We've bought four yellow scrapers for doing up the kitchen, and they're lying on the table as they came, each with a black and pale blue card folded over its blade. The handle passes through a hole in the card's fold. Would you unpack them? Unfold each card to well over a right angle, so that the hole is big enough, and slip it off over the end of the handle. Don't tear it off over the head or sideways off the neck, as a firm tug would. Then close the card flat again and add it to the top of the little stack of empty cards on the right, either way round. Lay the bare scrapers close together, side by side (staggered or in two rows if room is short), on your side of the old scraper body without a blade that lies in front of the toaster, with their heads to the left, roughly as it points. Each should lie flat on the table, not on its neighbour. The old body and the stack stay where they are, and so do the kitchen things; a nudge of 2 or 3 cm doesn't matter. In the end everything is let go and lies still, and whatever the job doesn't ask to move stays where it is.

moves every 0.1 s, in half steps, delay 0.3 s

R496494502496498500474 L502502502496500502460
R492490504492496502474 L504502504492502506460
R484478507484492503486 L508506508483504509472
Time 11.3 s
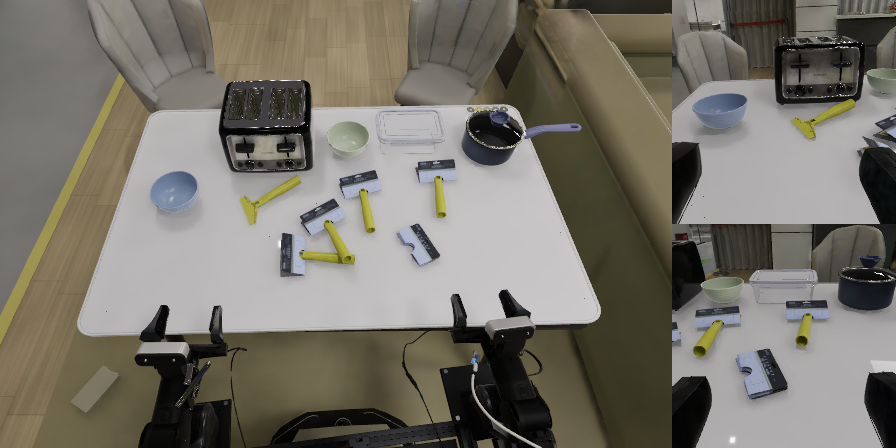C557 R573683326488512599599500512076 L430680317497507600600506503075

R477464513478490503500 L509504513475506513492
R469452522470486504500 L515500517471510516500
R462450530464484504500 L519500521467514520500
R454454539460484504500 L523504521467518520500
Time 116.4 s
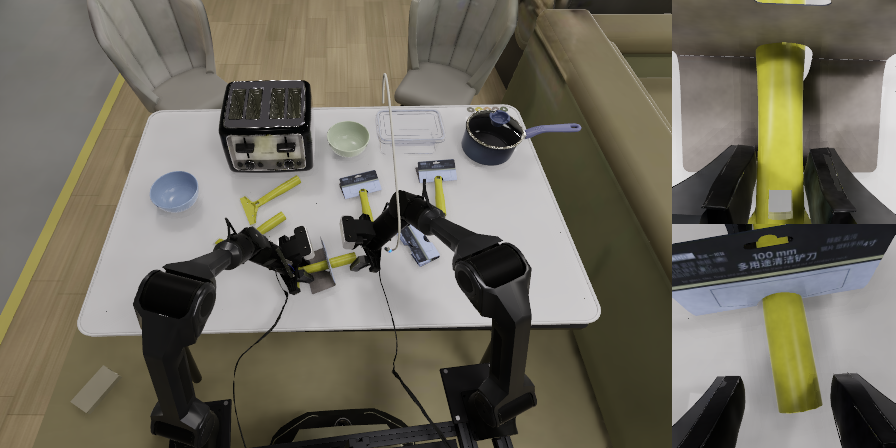C557 R511714362451587493492504600044 L484723357553584511525497403023

R499484478500550500500
R501486480502550500500
R503486484504550498500
R503486486506550498500
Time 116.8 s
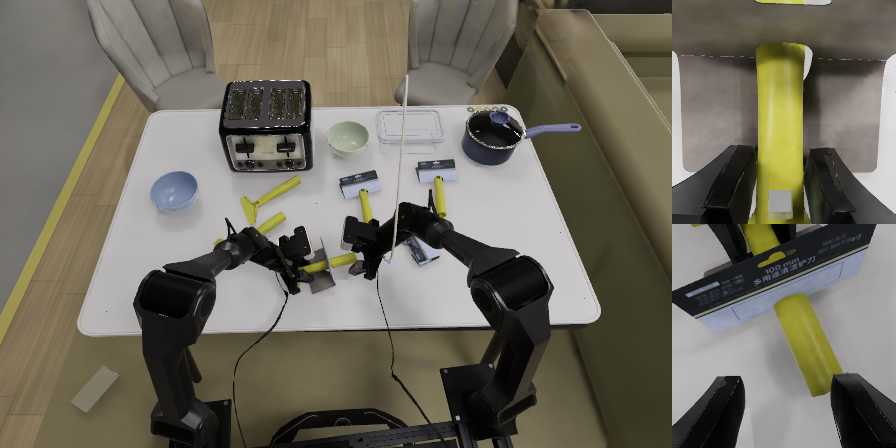C557 R511709356451587503517506598044 L484723357553584511525497403023

R503486488508550500500
R500486494508550500500
R496486498510548503500
R486488503510548503500
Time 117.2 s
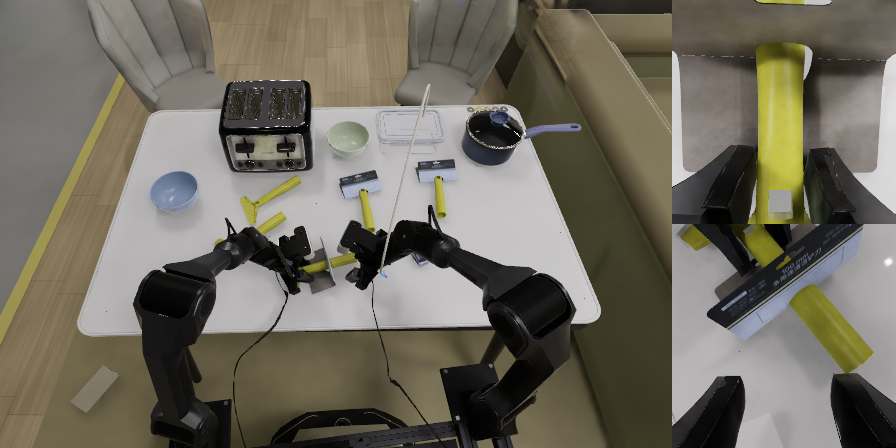C557 R511706350454588515541506591044 L484723357553584511525497403023

R479490509512546505500
R473492512512546505500
R469490512514542507500
R467492512512542507500
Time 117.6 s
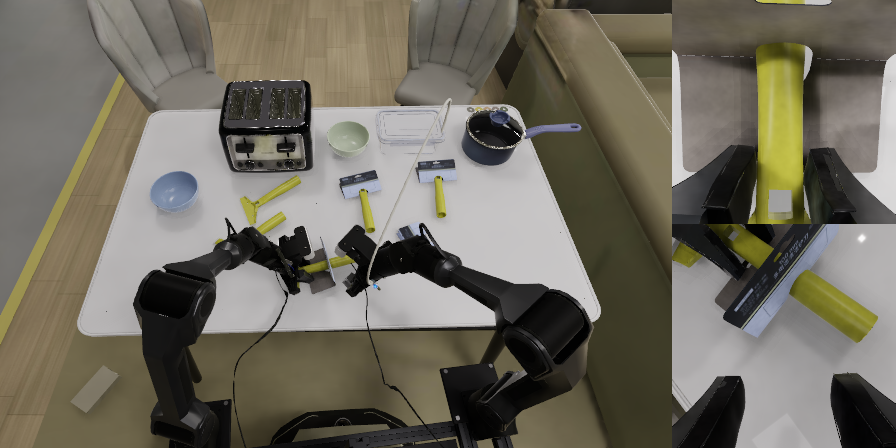C557 R511704346461589525564506577044 L484723357553584511525497403023

R463490510512540507500
R463492510512538505500
R463496510512536503500
R465500510512530503500
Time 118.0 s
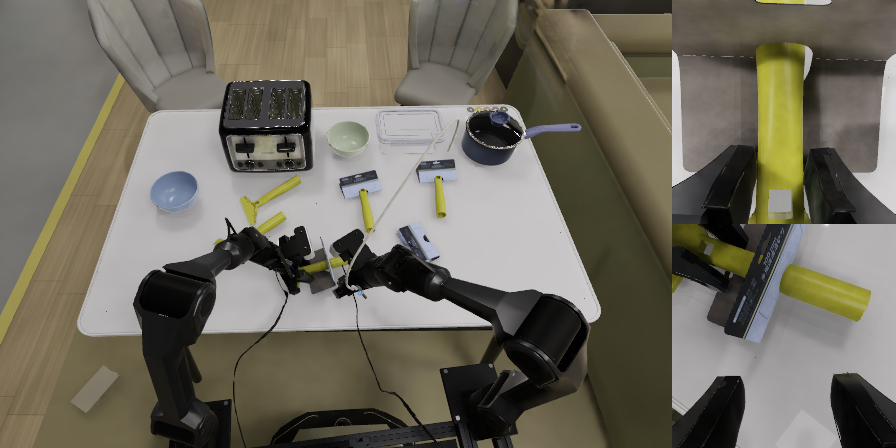C557 R509704344471589535582505557044 L484723357553584511525497403023

R467498510512526503500
R469496512512518503500
R471496512512514501500
R473498514512506501500
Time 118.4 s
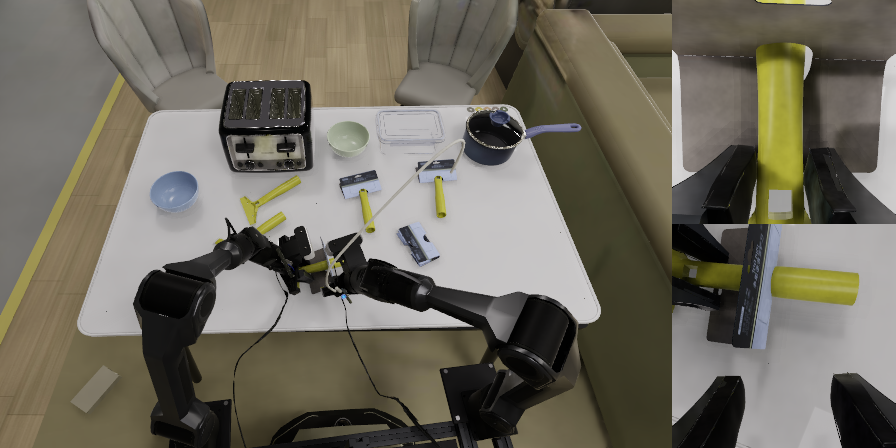C557 R506703342481589542594503534044 L484723357553584511525497403023

R477498517512502501500
R479498519512496501500
R479498519512492501500
R479494513510492501500
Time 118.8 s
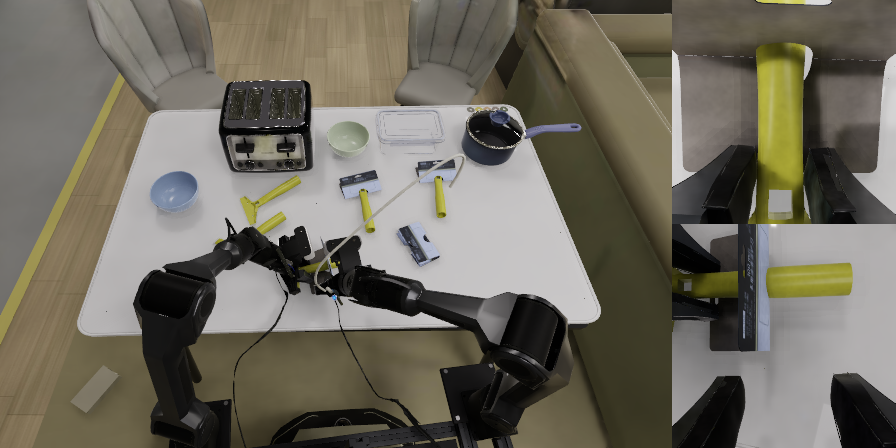C557 R505703342485589544597504525044 L484723357553584511525497403023

R482488507508492504500
R481490509508492504500
R481490511508492504500
R481492513510490501500
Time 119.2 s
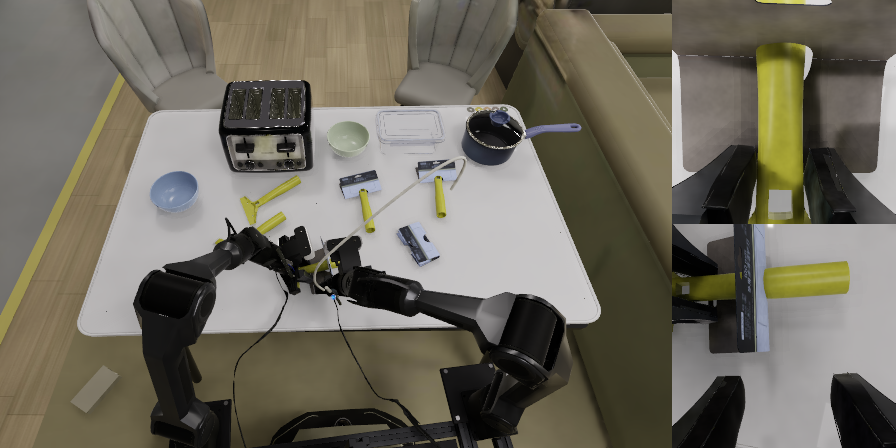C557 R506703341486589543597504523044 L484723357553584511525497403023

R481494513510488501500
R479492515512488501500
R479492515512488501500
R479492517512488503500
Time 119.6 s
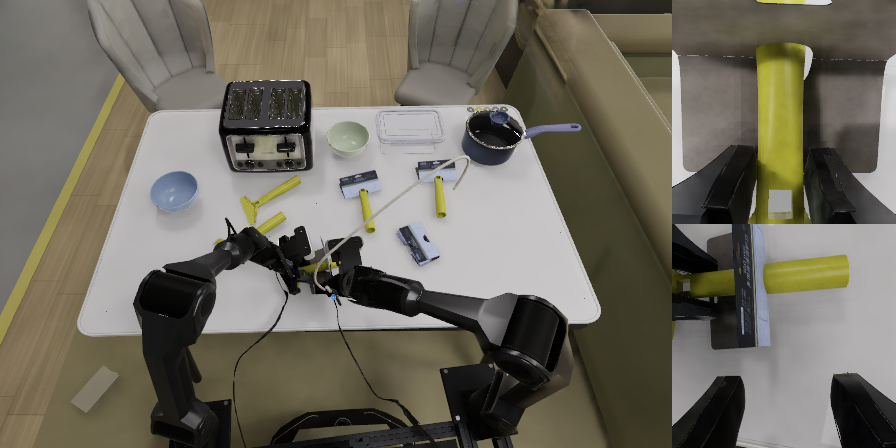C557 R506703341486589543597505522044 L484723357553584511525497403023

R479492517512490503500
R479492517512488503500
R479492517512488503500
R477492517512488503500
R477492517512488503500
R479492517512488503500
R465494522514486505500
R450498529514484507500
R435498542516482509500
R429502552517482511500
R440512563518484509500
R454518565516486507500
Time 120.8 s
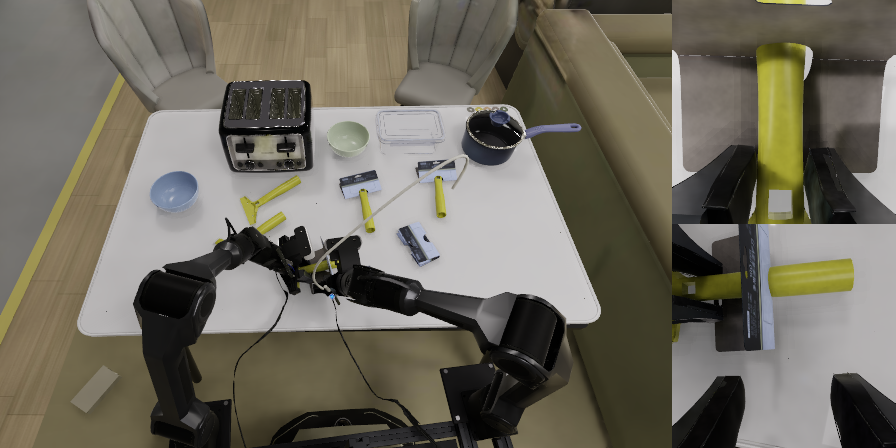C557 R502703343483589543597507524044 L484723357553584511525497403023

R465516558516486503500
R469512552516484503500
R469508548516484505500
R469506544516486505500
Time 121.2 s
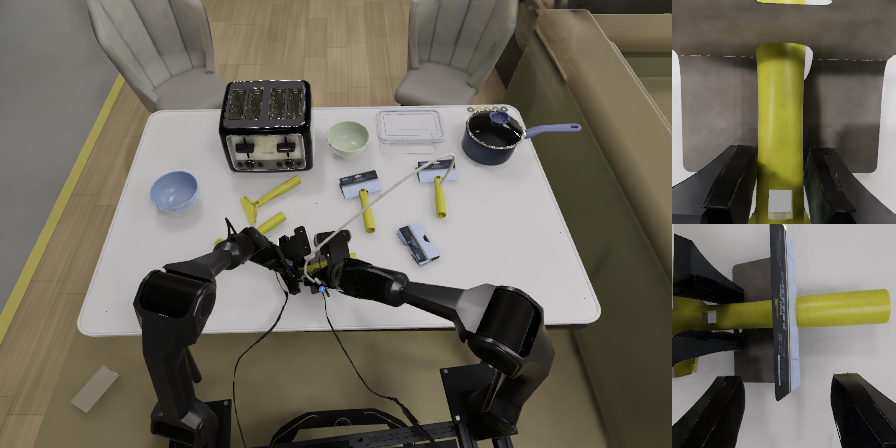C557 R498707349481588544597508524044 L484723357553584511525497403023

R470504540514486505500
R470498532514486505500
R472492526514486505500
R473488522514486505500
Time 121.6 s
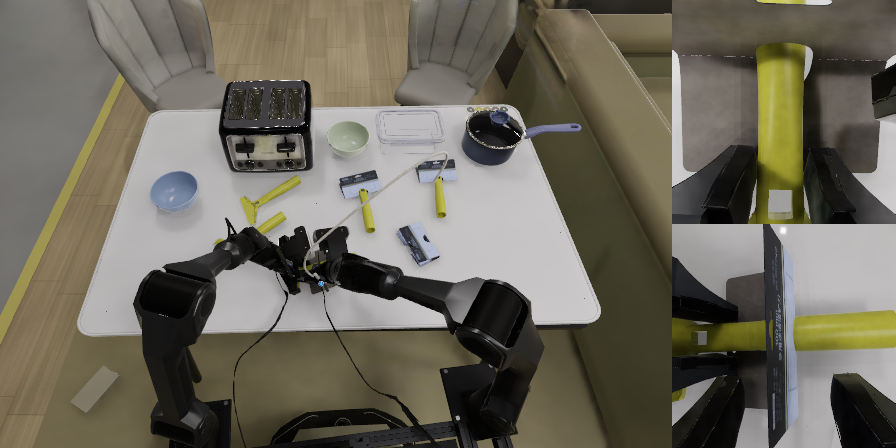C557 R497710352481588544596508525044 L484723357553584511525497403023

R475488521514486505500
R475488521514488505500
R475490521514488505500
R475490521514488505500
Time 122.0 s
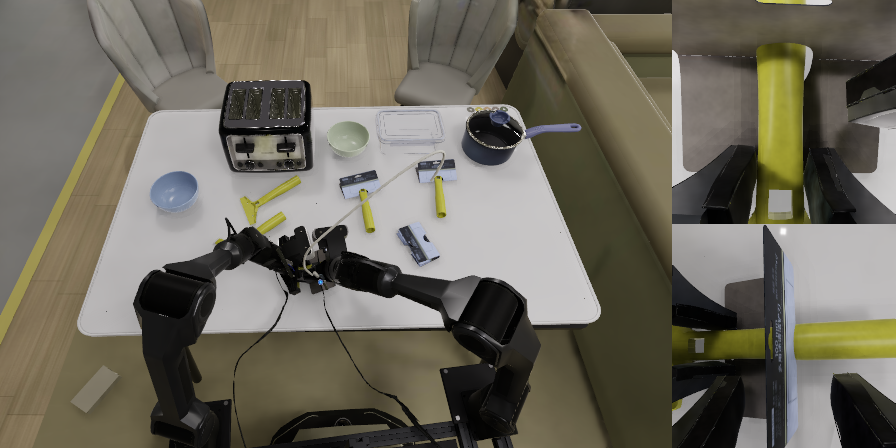C557 R497710353481588544596508526044 L484723357553584511525497403023

R475490521514488505500
R475490519514488505500
R475490519512488505500
R475490519512488505500
R475490519512488505500
R475490519512488505500
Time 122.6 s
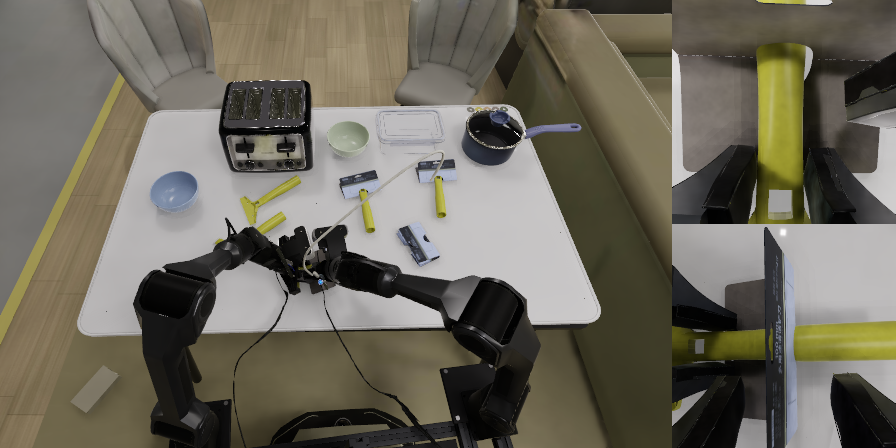C557 R497710353481587545596508526044 L484723357553584511525497403023

R475490519512488505500
R475490519512488505500
R475490519512488505500
R475490519512488505500
R479492515512490505500
R487492511508492502500
R494496506504496502500
R496498504
R496498502
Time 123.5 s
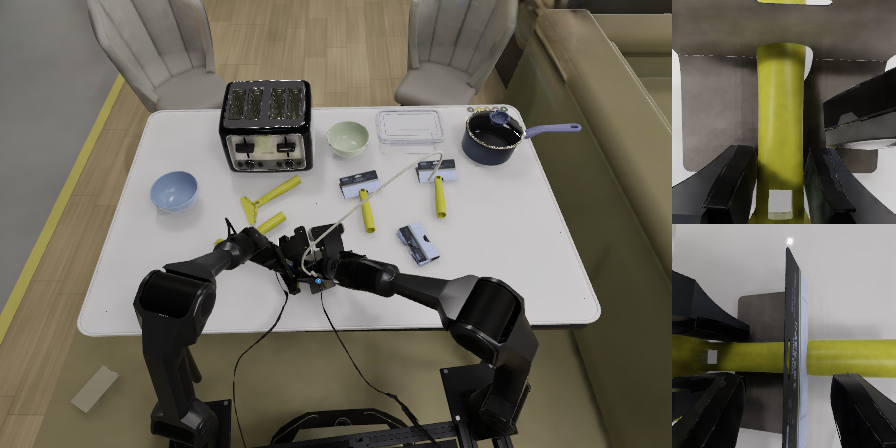C557 R494709355477585547595508531044 L484723357553584511525497403023

R496498502
R496498502
R496498502
R496498502
R496498502
R496498502
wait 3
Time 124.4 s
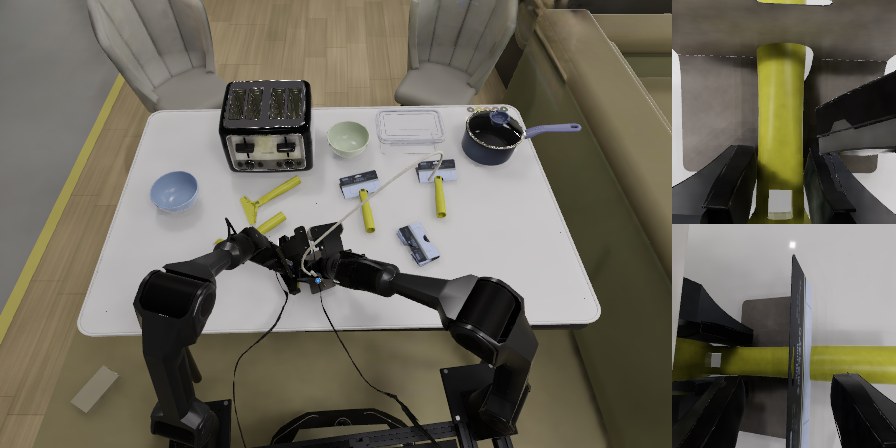C557 R494709356476585547595509531044 L484723357553584511525497403023

hold
R500500500
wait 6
R508500494496502500500
R516500493494504502500
R516500493494504502500
R519502491494504502500
R517500489494504502500
R517502489492506502500
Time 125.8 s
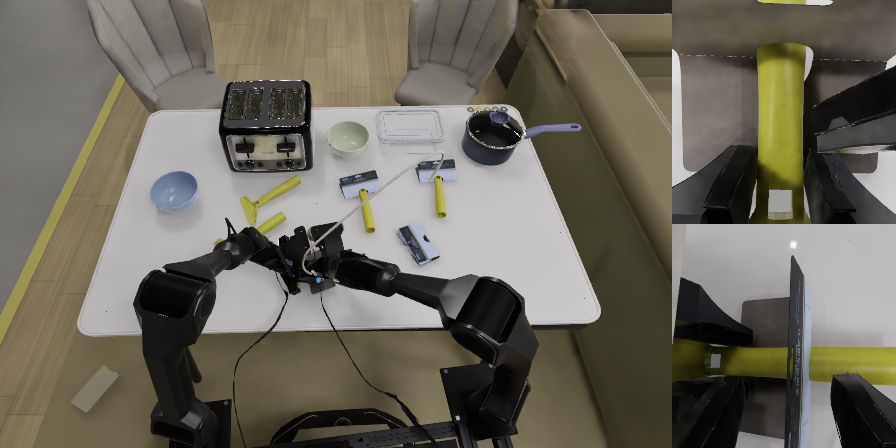C557 R495709355477585546595509530044 L484723357553584511525497403023

R515502491494504502500
R515502491494504500500
R517504491494504500500
R513502491494502500460
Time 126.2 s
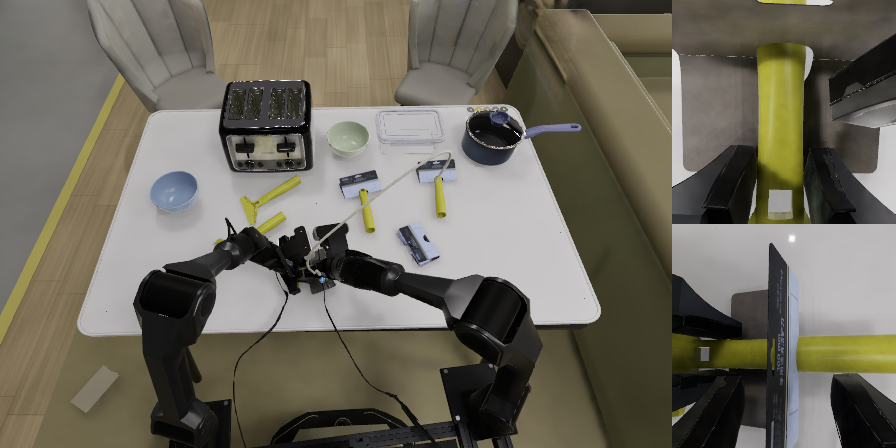C557 R497710355477586545595511528044 L484723357553584511525497403023

R510502493496502500460
R506500492498502500470
R506502494498502498490
R504504492
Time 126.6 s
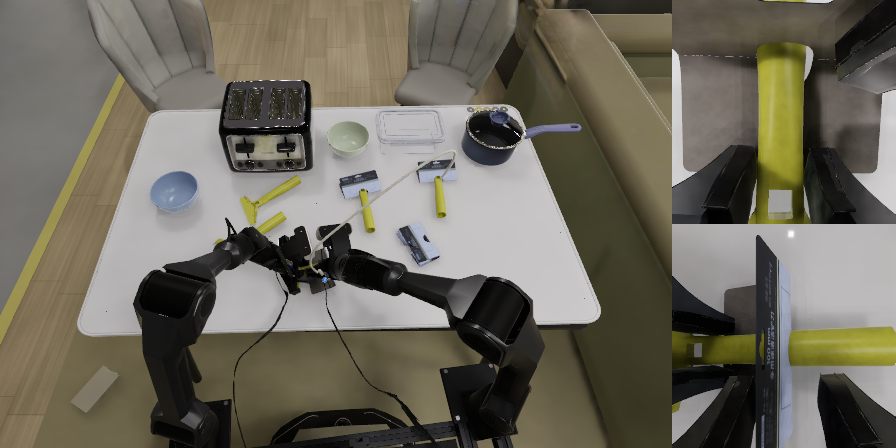C557 R498710354477587544596512527011 L484723357553584511524497403023

R502504492
R502504492
R502504492
R502504492
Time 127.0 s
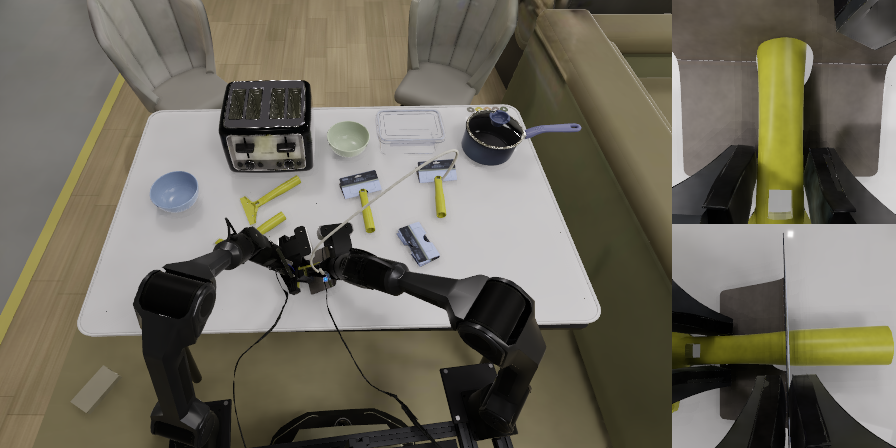C557 R499710354478587544596512526001 L484723357553584510524497403023

R502504492
R502504492
R504504494
R504504496
R504504496
R504504496
R504504496
R504504496
R504504496
R504502496
R502502496
R502502496
R502502496
R502502498
R500486500 L500484498
R498468500500500502500 L500468496
R502450502 L496452498
R504438504500500500500 L494442500
R519442511500500496500 L486448499
R535450514500500494500 L478458495
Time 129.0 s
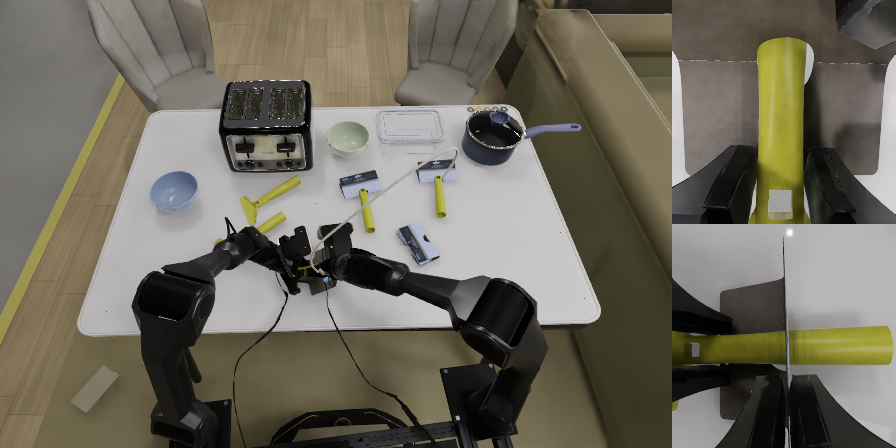C557 R499706353477587544596512526001 L484719356553584510524496403023

R551466519 L468474492
R561478520498502496500 L465484490498500500490
R561488522500500498500 L461496488
R559496521 L461504484
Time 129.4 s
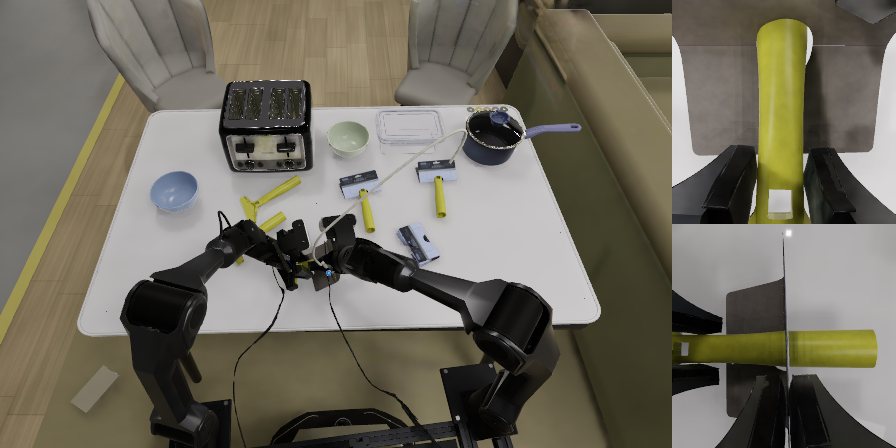C557 R504698355479587544596510527001 L482712355553584510523497403023

R551514519500500504500 L467504510500490502490
R543530517499500510500 L474500537502480502490
R535542514502498498500 L476498561502470502490
R531548512505498484500 L473496583504460502490
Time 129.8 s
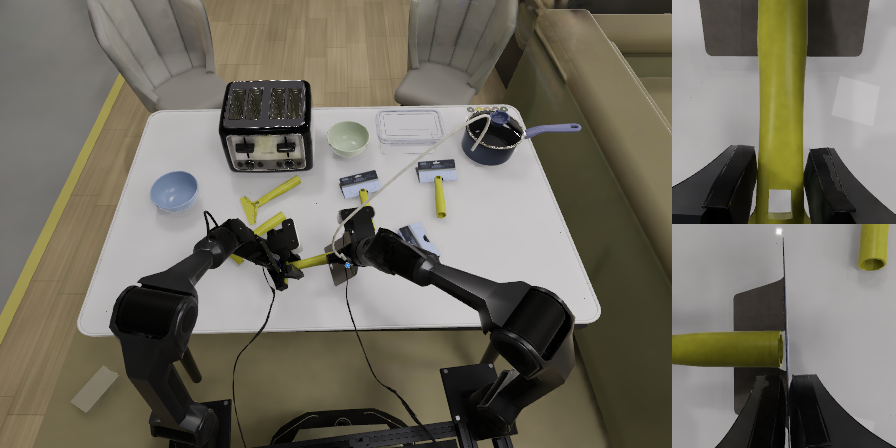C557 R513698357481589543596508526001 L477711355553584510524496403023

R521538513510498471500 L469496592504454502490
R515532515512500463500 L466494596504452502490
R507520510510500471500 L472496570504466502490
R507518510510500469500 L474500565506470502490
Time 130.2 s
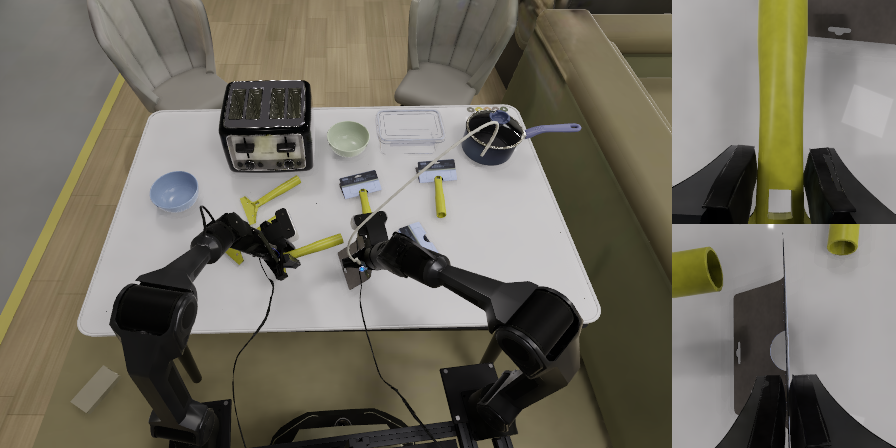C557 R520705358487589544596501527001 L475710364551584520540497409023

R509518511512500463500 L474504563506470502490
R511520511515502455500 L479524551504476502490
R511520511515502451500 L482540535504482502490
R511516511517504449500 L487540521504490502490
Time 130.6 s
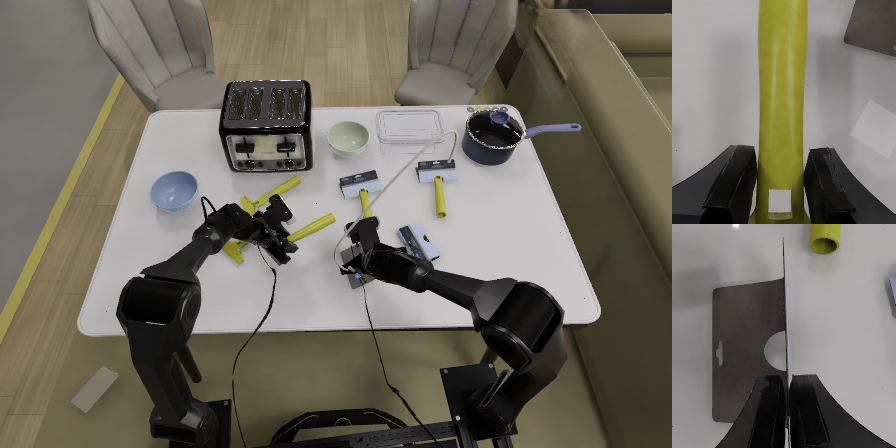C557 R521708358502588548594483528001 L472710373546584527555497416023

R513514511517504449500 L489532515504494500490
R515512511517504451500 L489518511504496502490
R516508509517506455500 L489508511506496502490
R518502509516506459500 L489504511506496502490
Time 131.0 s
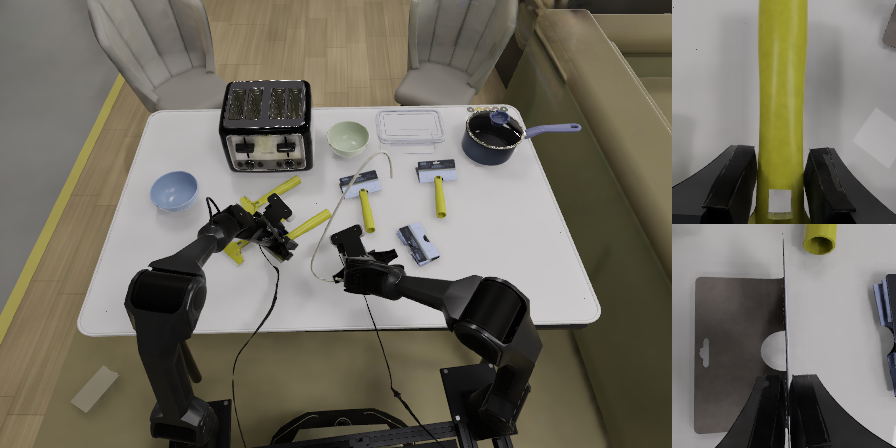C557 R520713358520581555587460528001 L471716376545585529559495420023

R518498509516506463500 L489502511506496502490
R519494511514506469500 L489502509504496502490
R520492509514506473500 L487504509504496502490
R523476509509506484500 L487502509504496502490
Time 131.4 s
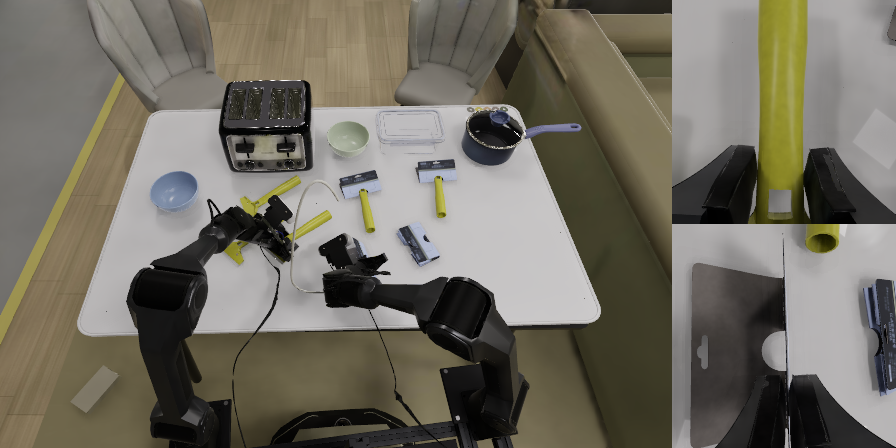C557 R519716358533573559579444526001 L471717376545584529559496419023

R525462509504504494500 L487502509504496504490
R533438512502502506500 L489502509504496504490
R541420512499502514500 L489502509504496502490
R569434520502498502500 L489502509504496502490
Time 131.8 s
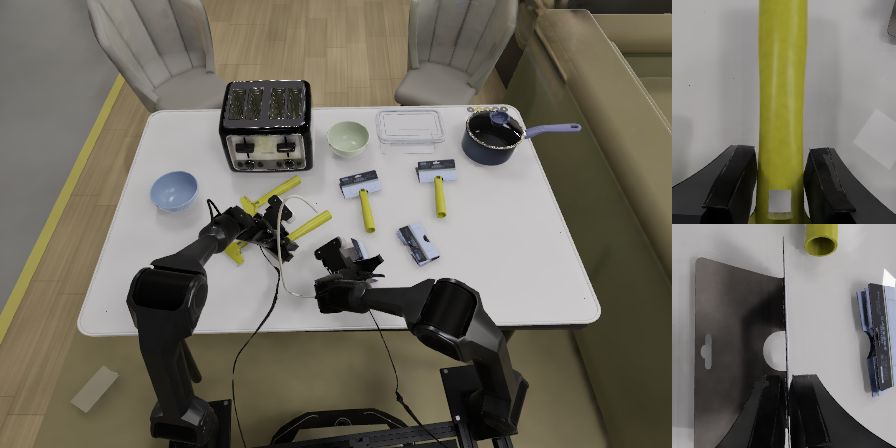C557 R519716358536571561576440524001 L471717376545584529559496419023

R589454525503494490500 L489502509504496502490
R587476523503494482500 L489502509504496502490
R585484525505492478500 L489502509504496502490
R579488527505492478500 L489502509504496502490
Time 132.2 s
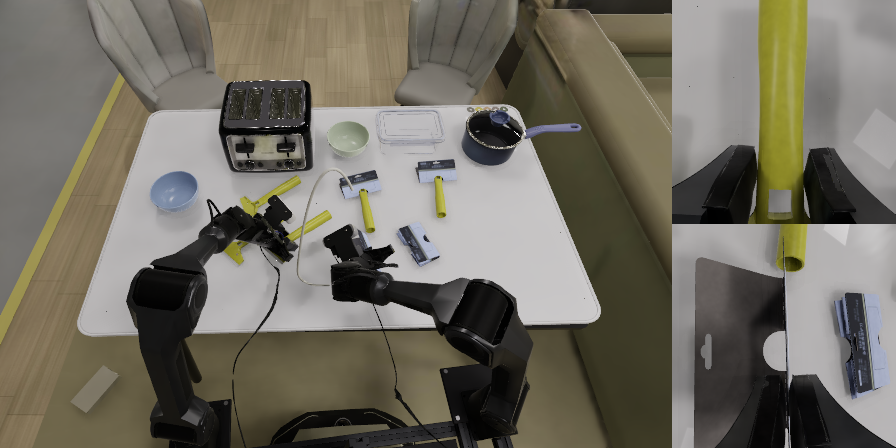C557 R525706360528575560581448527001 L471717376545584529559496419023

R573490524505492478500 L489502509504496502490
R563490522505494478500 L492500508504496502490
R555490519505496480500 L494502504
R549490517505496482500
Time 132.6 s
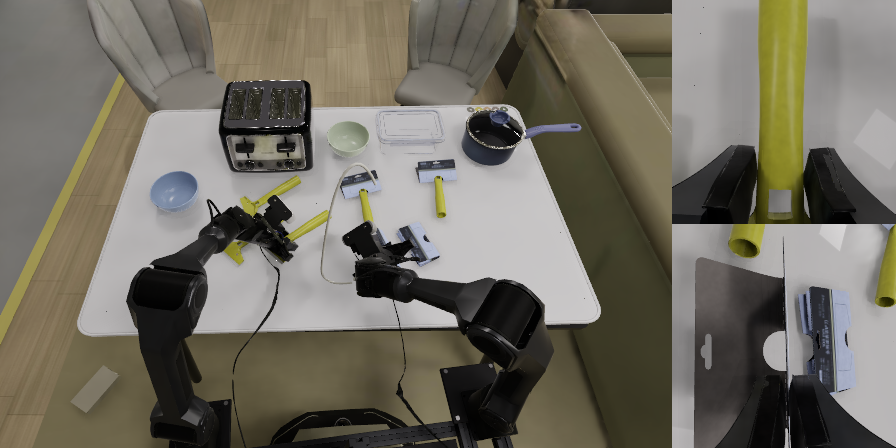C557 R536706362528573562576443532001 L471717377545584530560497420023

R543490515505498482500
R539490514505500484500
R539492514505500484500
R535492512505500484500
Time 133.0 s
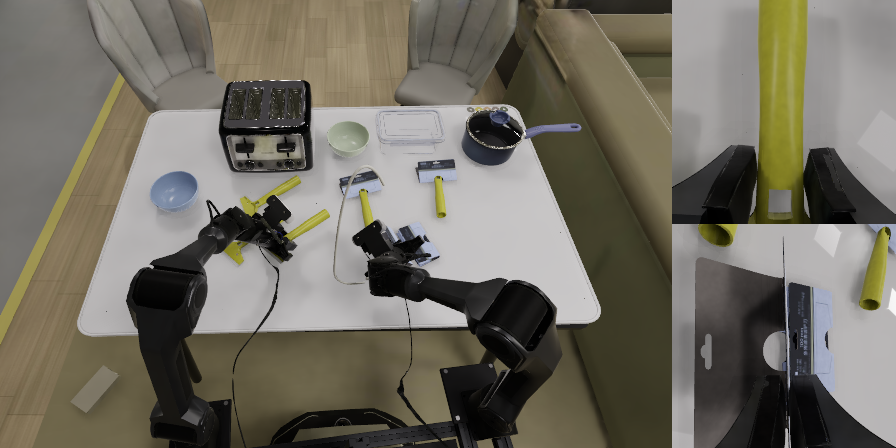C557 R540706364529572563573441534001 L470718377544584531561497420023

R531490510505502486500
R525490509505502486500
R518488509504504492500
R512488509504504494500
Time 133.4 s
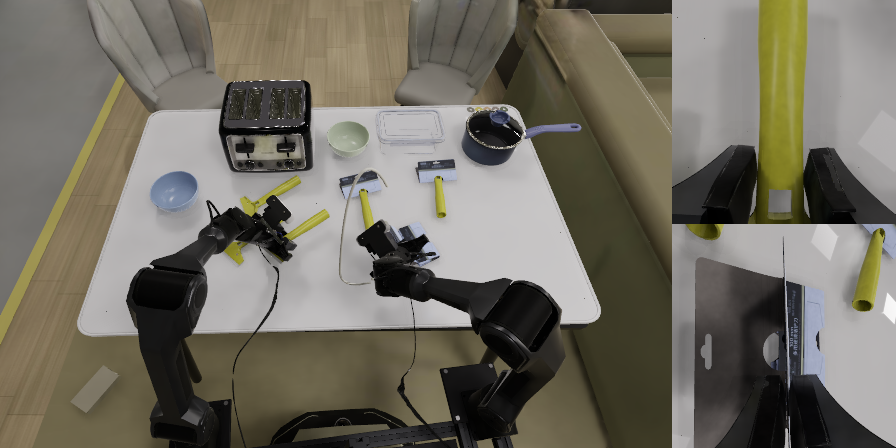C557 R542706364529571564572440535001 L470718377544584531561497421023

R512488509504504496500
R514490509504504494500
R516490509504506492500
R518490507504506492500
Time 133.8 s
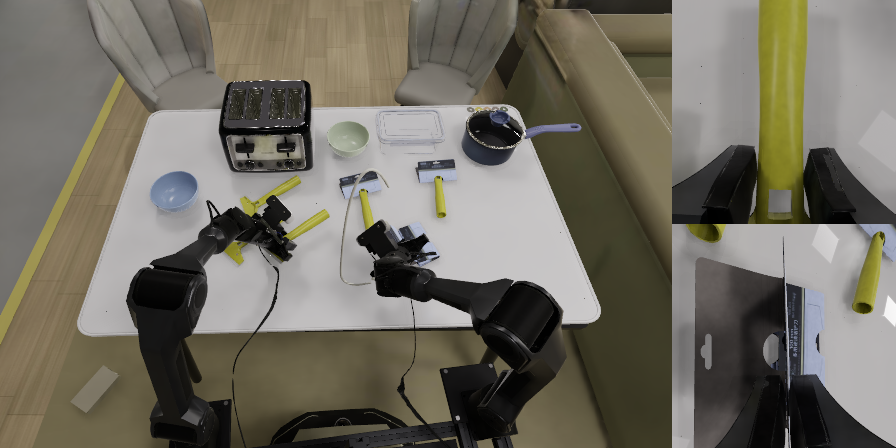C557 R542705364527571565572440535001 L470718377544584531561498421023

R520490507504506492500
R520490507504506492500
R520490507505506490500
R520492507503506490500
R520492507503506490500
R520492507503506490500
R520492507505506490500
R520492507505506490500
R520492507503506490500
R520492507503506490500
R529494514503506490500 L500508500
R541496522503508488500 L502516500
R560504534501510486500 L502526500500502500490
R574508540499510484500 L504532498
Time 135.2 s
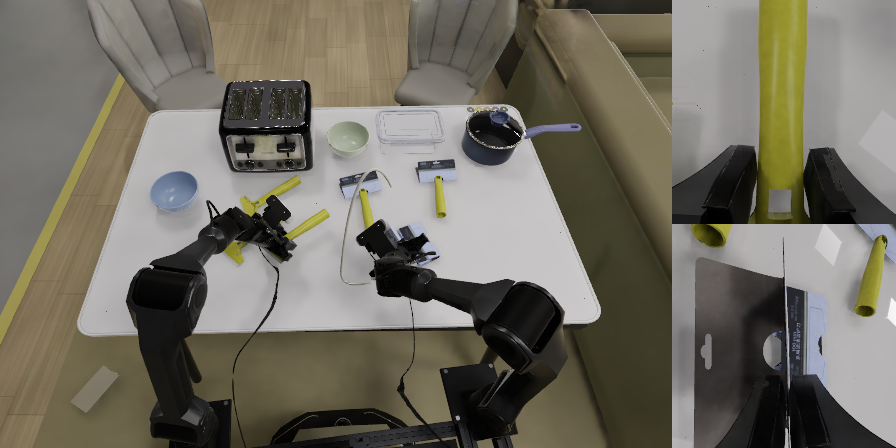C557 R541705365526571565573441535001 L470718377544584531561498421023

R583514547499508484500 L504540496
R587518547497508482500 L504540496
R580520543497508484500 L504536496
R574518538497508484500 L504530496496502500490
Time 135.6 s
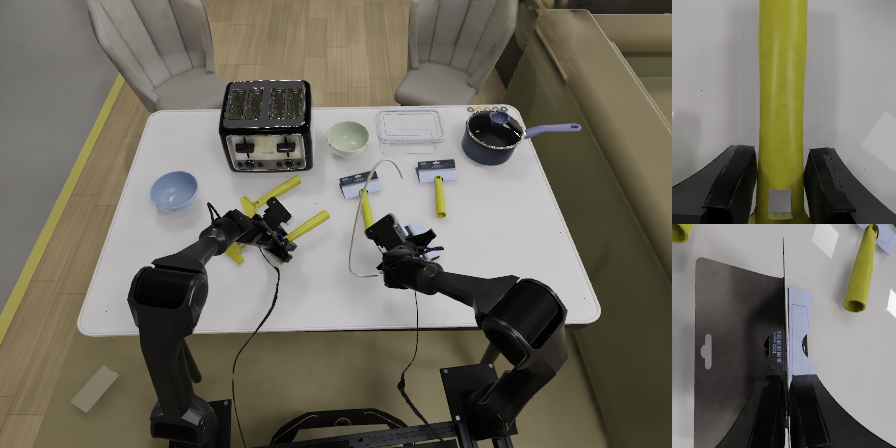C557 R550707371530572563574441532001 L470721377544584532560499420023

R555522527499506486500 L504522496
R541526518501506488500 L504516496
R529522512503504488500 L504510496498502500514
R526520507503506490500 L504508496498502500513
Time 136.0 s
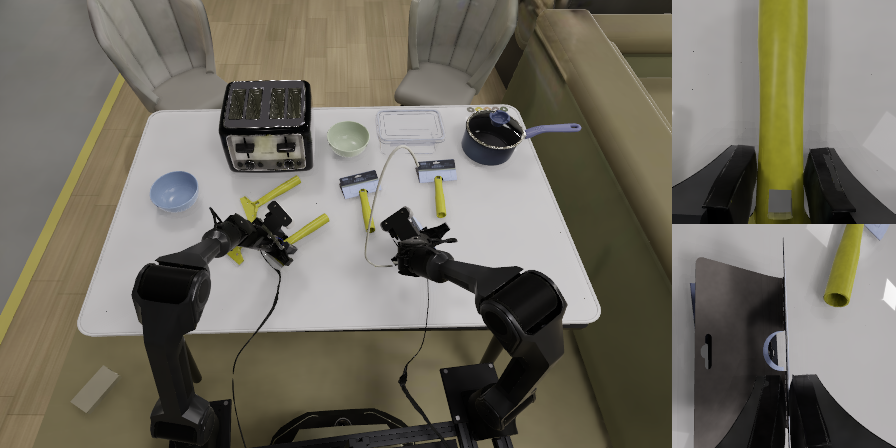C557 R558710375533572561574440532001 L470724377544584532560499420023

R526510505503506490500 L504508496496502500510
R524506503501506490500 L504510496
R524504501501506490516 L504510494
R524504501499506488516 L504508496
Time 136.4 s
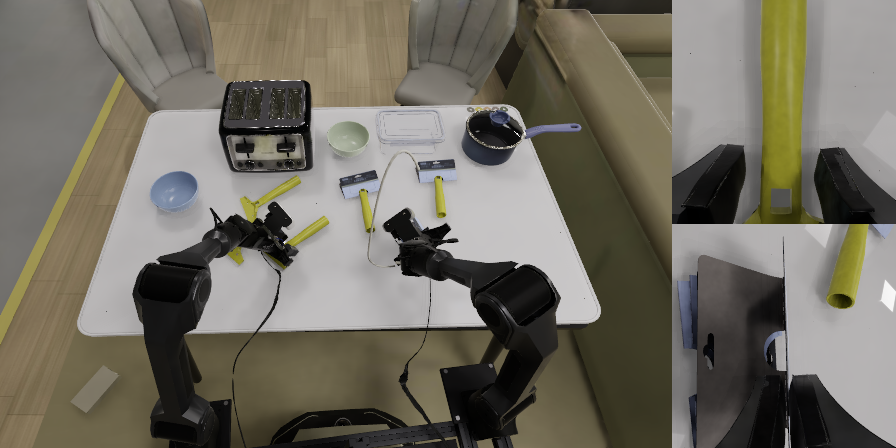C557 R559713376533572562573440531001 L470724378544584532560499420035

R524502501501506488511 L504508496
R524500501501506488500 L504510496
R524498501501506490500 L504510496
R524498501501506490500 L504508496
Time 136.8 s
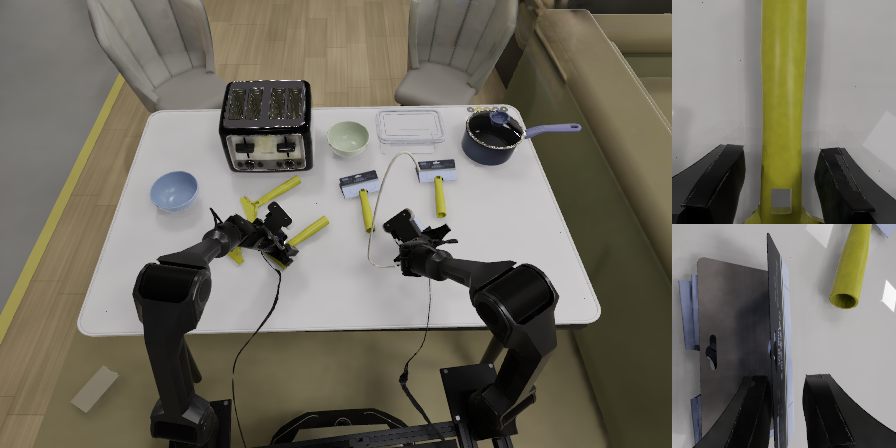C557 R559714376532572561573440532016 L470724378544584532561499420035

R526498502501506488500 L504510496
R514482503500506494500 L504490496
R504468504498506502500 L506470496498502500500
R486452503493504512500 L504448498
R472438502491504520500 L504432500
R482442503485506523500 L504434500
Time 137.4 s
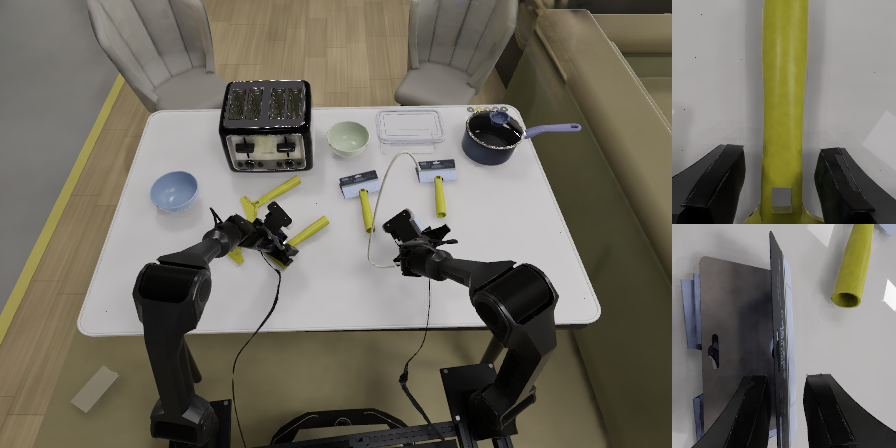C557 R558713376531573560574442532016 L469723378543584532561499421035

R494450504479508523500 L504444498
R508466506475508521484 L504462498
R512476507475508521484 L502472498
R514500509475506519500 L502484500
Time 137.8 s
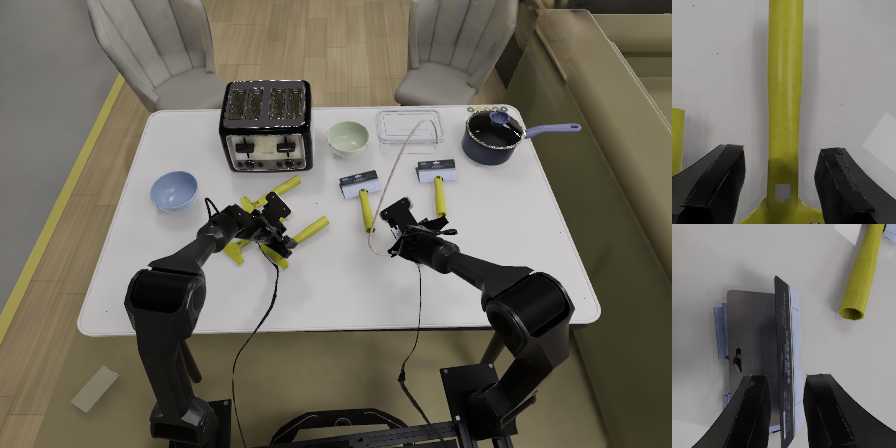C557 R552705376521581555582456535016 L470713378544584532560499420035

R513518513477504517500 L502492500
R511536511477504515500 L500504500
R508544508479504515500 L498512500498498500500
R498540504481504515500 L498510500
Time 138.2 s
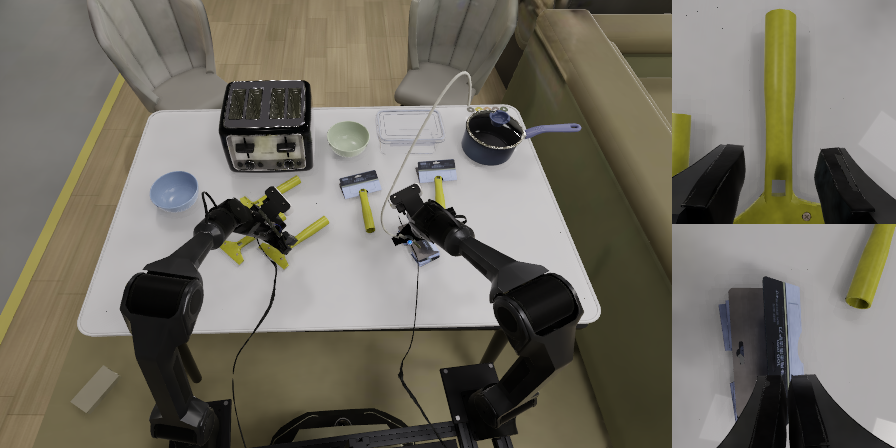C557 R554704377513590541588471537000 L470710378544584531560498420035

R490534501483504515500 L498510500
R484528499483504513500 L500508500
R482524497483504513500 L500508500
R482526497483504513500 L500508500
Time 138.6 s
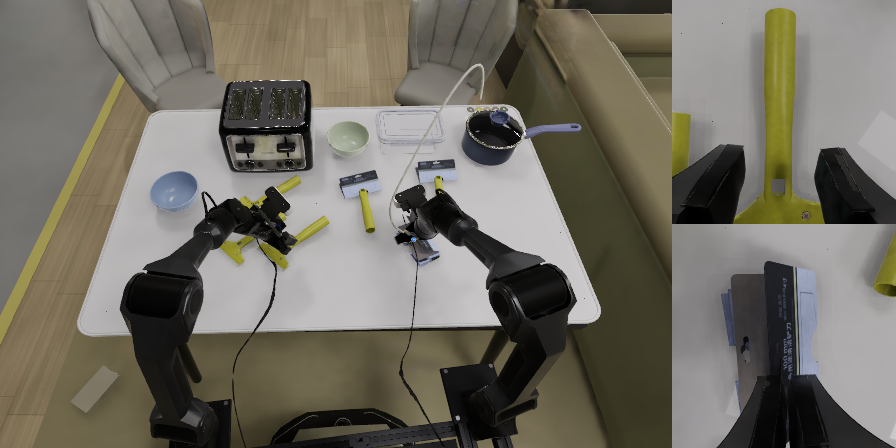C557 R554710377507595531591481538000 L470710377544584531560498420035

R484526497483502513500 L500508500
R486526495483502513500 L500508502
R486526495481502513500 L500506502
R486526495481504513500 L500506500
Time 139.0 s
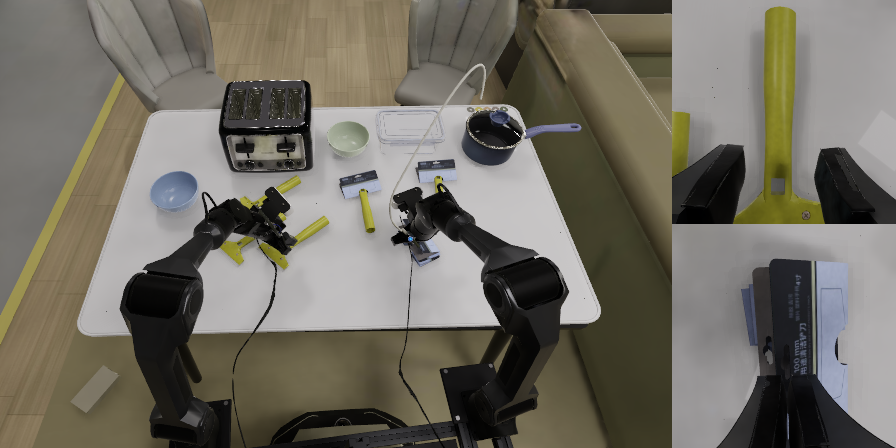C557 R552714376502597524592489538000 L470710377544584531560498420035

R488528495481504515500 L500506500
R490528495481502515500 L500506500
R490528495481502515500 L500506500
R490524499487502511500 L500506500
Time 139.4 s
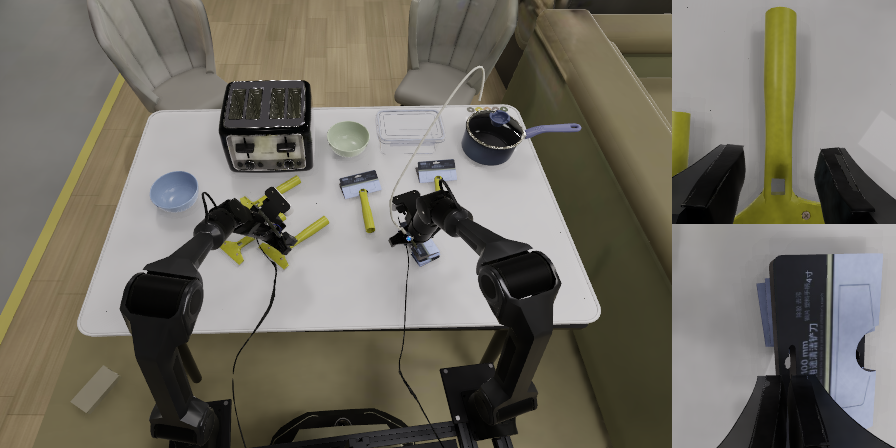C557 R550718375497599514592498538000 L470710377544584531560498420035

R492520502491502510500 L500506500
R492512502496502508500 L500506500
R494510502496502506500 L500506500
R494494500496504506500 L500506500
